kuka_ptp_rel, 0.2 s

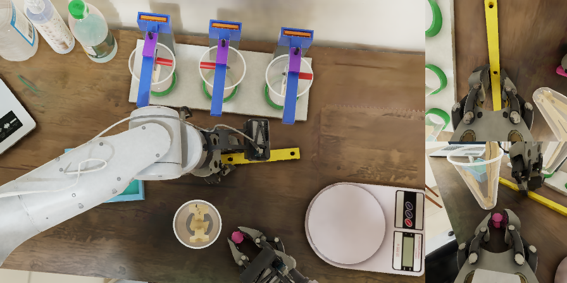R joints -91 -38 28 -102 -70 7 -21, 222 -45 30, 56 79 -27, 82 -58 0, 21. L joints 49 -68 -26 -86 56 -26 -53, 361 -13 14, 10 -46 -88, -98 -18 -2, 20. Camera 227 -1 1007, 16 2 -99, 14 -99 0

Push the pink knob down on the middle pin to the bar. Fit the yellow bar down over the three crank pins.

R: GRIP(0.5)
L: PTP_REL {A1 0.12, A2 0.14, A3 -0.01, A4 -0.14, A5 -0.03, A6 -0.07, A7 0.24}
L: GRIP(15.6)
